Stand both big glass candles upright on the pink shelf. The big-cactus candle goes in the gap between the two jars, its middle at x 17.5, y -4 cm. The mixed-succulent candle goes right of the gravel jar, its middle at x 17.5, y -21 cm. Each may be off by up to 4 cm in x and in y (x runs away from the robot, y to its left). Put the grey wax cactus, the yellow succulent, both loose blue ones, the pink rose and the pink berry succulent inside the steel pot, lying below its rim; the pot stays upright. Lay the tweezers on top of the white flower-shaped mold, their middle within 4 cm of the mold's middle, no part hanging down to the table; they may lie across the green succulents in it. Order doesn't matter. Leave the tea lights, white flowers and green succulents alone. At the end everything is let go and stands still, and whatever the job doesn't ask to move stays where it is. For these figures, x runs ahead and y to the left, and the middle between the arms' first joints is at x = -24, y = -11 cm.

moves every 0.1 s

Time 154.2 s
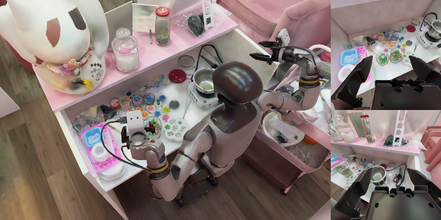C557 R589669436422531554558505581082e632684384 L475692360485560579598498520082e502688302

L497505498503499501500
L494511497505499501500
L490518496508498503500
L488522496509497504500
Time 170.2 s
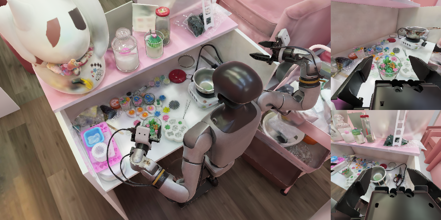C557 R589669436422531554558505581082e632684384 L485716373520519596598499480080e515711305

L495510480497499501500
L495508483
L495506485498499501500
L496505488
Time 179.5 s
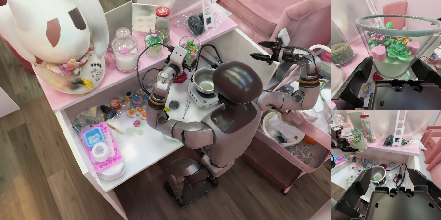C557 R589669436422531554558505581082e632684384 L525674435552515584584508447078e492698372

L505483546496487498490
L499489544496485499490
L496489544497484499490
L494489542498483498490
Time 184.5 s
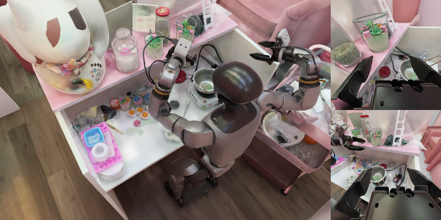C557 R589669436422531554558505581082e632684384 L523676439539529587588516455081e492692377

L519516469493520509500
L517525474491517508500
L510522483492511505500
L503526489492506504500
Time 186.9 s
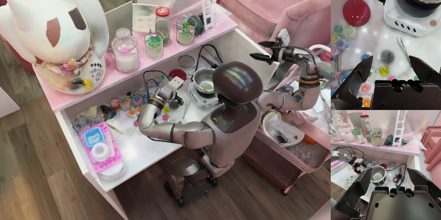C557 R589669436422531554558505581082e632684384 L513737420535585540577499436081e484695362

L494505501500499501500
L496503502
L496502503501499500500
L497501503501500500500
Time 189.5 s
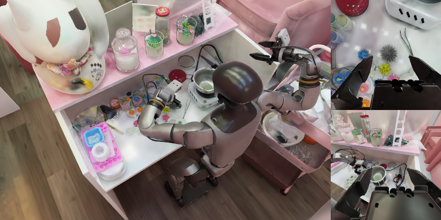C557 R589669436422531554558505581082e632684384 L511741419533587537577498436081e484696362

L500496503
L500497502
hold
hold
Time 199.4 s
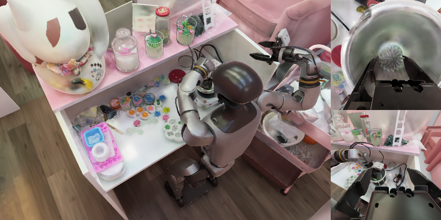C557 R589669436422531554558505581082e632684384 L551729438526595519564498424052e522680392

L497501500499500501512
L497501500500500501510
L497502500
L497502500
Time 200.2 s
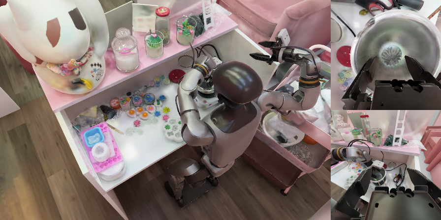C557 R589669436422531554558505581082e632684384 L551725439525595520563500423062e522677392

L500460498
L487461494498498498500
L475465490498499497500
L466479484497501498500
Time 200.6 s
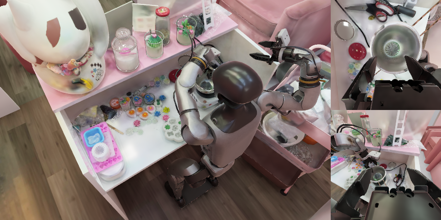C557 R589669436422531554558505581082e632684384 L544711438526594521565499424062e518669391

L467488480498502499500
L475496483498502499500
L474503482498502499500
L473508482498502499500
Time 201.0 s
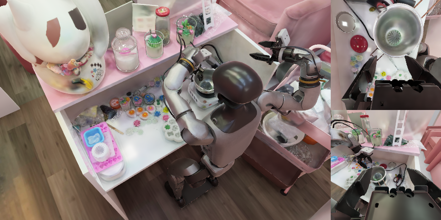C557 R589669436422531554558505581082e632684384 L534709432528594520563498423062e506668386

L471510482
L477519485499502499500
L482528488500503499500
L481533490501503499500
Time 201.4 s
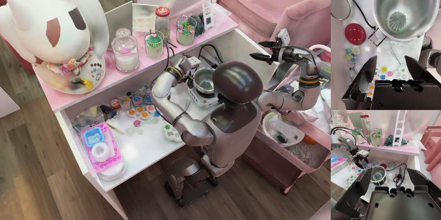C557 R589669436422531554558505581082e632684384 L525717427529594518562495422062e496673381

L488521494
L489523496
L488529498
L484537497502500500500
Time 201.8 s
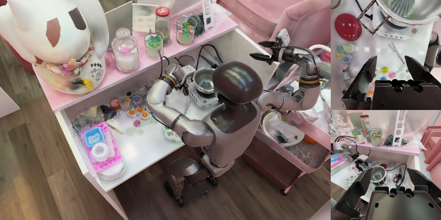C557 R589669436422531554558505581082e632684384 L521725424531594518561495421062e492679378

L489525499
L487523501503500500500
L482526504502499499500
L477533504502498498500
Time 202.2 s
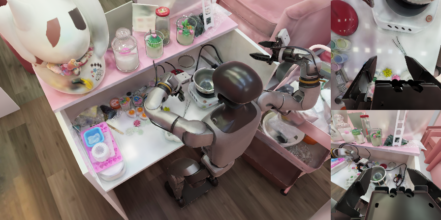C557 R589669436422531554558505581082e632684384 L516737424532593520561496421062e490685375

L471526510503497499500
L470518513503497499500
L476510512
L479506510
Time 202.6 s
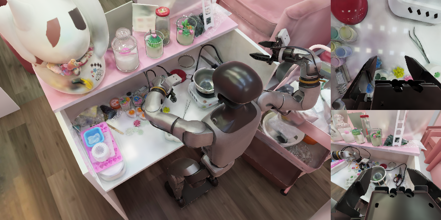C557 R589669436422531554558505581082e632684384 L508743428533592524563498422062e490689374

L481503509501499500500
L480501509
L485499507
L487499505501498500500
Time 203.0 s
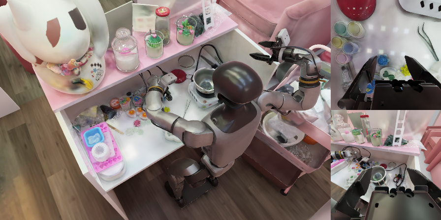C557 R589669436422531554558505581082e632684384 L503743430533591525564498423062e491689376

L489498504
L490498504
L491498504
L491498504
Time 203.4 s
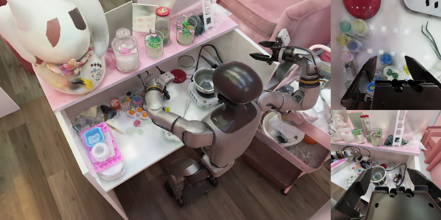C557 R589669436422531554558505581082e632684384 L500743432533591526564498423062e492689377

L491498503
L491498503
L493498502
L494499501
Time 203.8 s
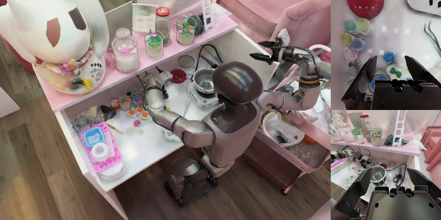C557 R589669436422531554558505581082e632684384 L498743433533591526564498423062e493689378

L496499500
L498499500
hold
L498499499
L497499500
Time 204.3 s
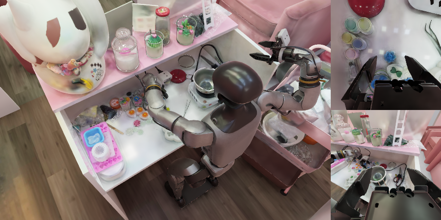C557 R589669436422531554558505581082e632684384 L498743433533591526564498424062e493689378

L498499500
L498499500
L498499500
L498499500
L497499500
L498499500
L497499500
L498499500
L498499500
L498499500
L497500500
L497500500
L498499500
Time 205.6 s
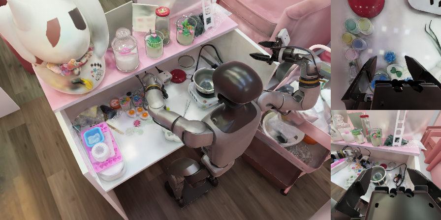C557 R589669436422531554558505581082e632684384 L498743433533591526564498423062e493689378

hold
hold
L498499499
L498499499
L498500499
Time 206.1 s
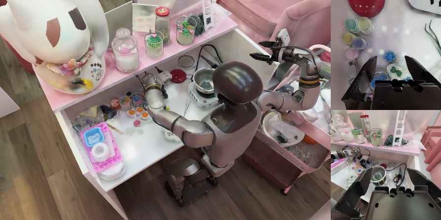C557 R589669436422531554558505581082e632684384 L498743433533591526565498424062e493689378

hold
hold
L498506500500499500492
L498511499500499500492
L498514499
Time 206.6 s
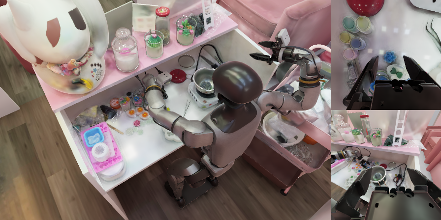C557 R589669436422531554558505581082e632684384 L498744433533591526565498424055e493690378

L498511499
L499509500
L498509499
L499509499
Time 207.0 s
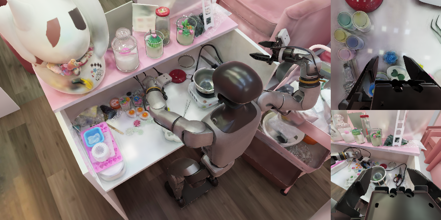C557 R589669436422531554558505581082e632684384 L498747433533591526565498424054e494692379

L499509499
L499509499
L498509499
L498507499
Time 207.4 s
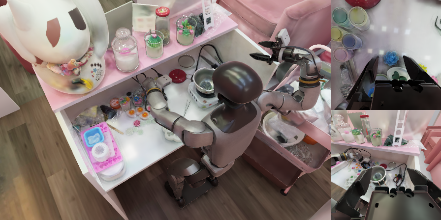C557 R589669436422531554558505581082e632684384 L498750433533591526565498424054e495693379

L499505499
L499503498
L500503498
L499503498
L499502498
L498502498
L499502498
L499502499
L499502498
L499502498
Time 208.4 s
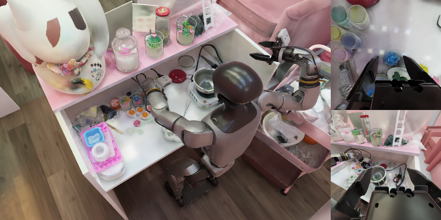C557 R589669436422531554558505581082e632684384 L497750433533591526565499424054e496693379

L499502498
L499502499
L499502499
L499502499
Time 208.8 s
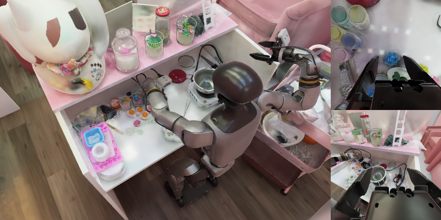C557 R589669436422531554558505581082e632684384 L497750433533591526565499424054e496693379

L499502499
L500502499
L500502499
L500502498
L499502498
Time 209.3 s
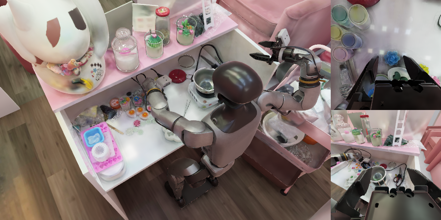C557 R589669436422531554558505581082e632684384 L497750433533591527565499424054e496693379

L499502498
L499502498
L499502498
L500502499
L499502498
L499502498
L499502498
L499502498
L499502498
L499502498500500501460
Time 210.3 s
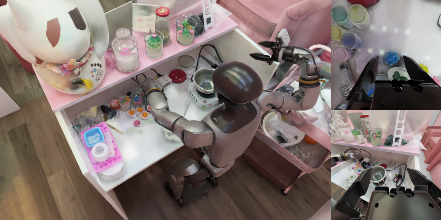C557 R589669436422531554558505581082e632684384 L497750433533591527565499424048e496693379

L499502498500500501460
L499502498499500500460
L500503499499500500471
L499502499499499500471
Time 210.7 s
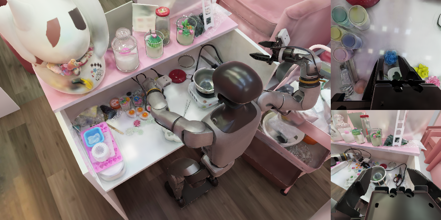C557 R589669436422531554558505581082e632684384 L497750433533591527565499424029e495693379

L500502498499499500471
L500493499
L500484499
L507481498500501499490
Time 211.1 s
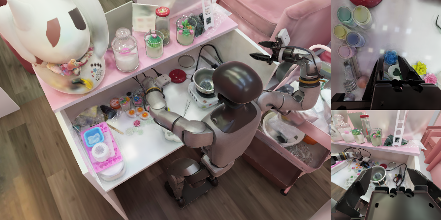C557 R589669436422531554558505581082e632684384 L496747432531591526565500424029e494692378

L517484497501503498490
L530490494501504497490
L536493493502505497490
L540490490502505496490
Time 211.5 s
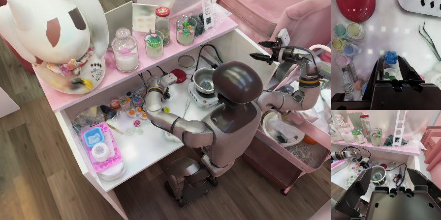C557 R589669436422531554558505581082e632684384 L505744430533591526561500421029e490690375

L540487487502506496490
L540472487502506497490
L541460487502507497490
L535446492503506497490
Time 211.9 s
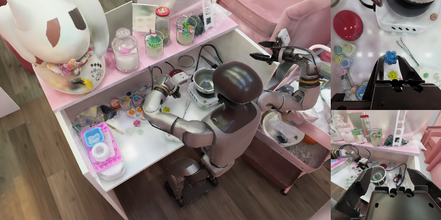C557 R589669436422531554558505581082e632684384 L517734427537589525555501416029e489685374

L529439494503505497490
L526437498502504497490
L528439500502504496490e511475512
L533458508502503496490e518486518
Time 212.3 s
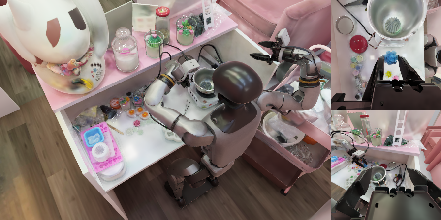C557 R589669436422531554558505581082e632684384 L527713427540588526549503413029e491676377

L535475515502501496490
L533484521503500497490
L519490515502499498490
L518498516503498499490
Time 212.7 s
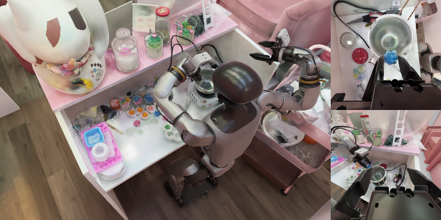C557 R589669436422531554558505581082e632684384 L538708432543586526547504412029e499674384

L523506518503498499490
L532510522
L520506517
L518509516502498499490
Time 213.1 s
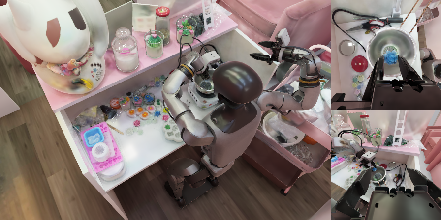C557 R589669436422531554558505581082e632684384 L548711437543586528547505412029e508676389

L519512515503498500490
L524515514
L519514513
L510510509
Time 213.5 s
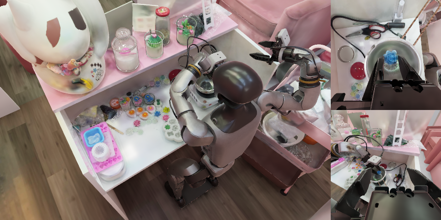C557 R589669436422531554558505581082e632684384 L556716441543585529547507412029e515678391

L503511505
L499513503
L499514501
L500512501
